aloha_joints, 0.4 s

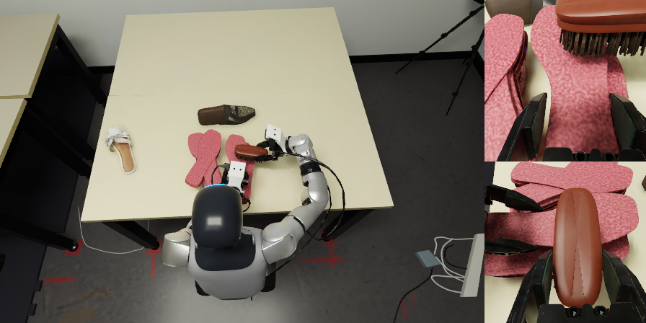R joints -70 -58 44 35 48 10 76, 350 -112 145, 16 85 -50, 98 -19 -2, 43. L joints -43 -2 -33 -26 -63 69 86, 303 -35 100, 87 -12 -47, -19 -98 -11, 58. Camera -139 -43 1031, 46 -1 -89, -5 -100 -1
[-0.744, -0.028, -0.570, -0.462, -1.108, 1.198, 1.509, 0.71, -1.228, -1.021, 0.776, 0.610, 0.844, 0.173, 1.327, 0.52]

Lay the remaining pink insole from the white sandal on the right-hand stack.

[-0.752, -0.036, -0.665, -0.395, -1.083, 1.097, 1.508, 0.55, -1.189, -1.010, 0.801, 0.548, 0.867, 0.159, 1.271, 0.00]
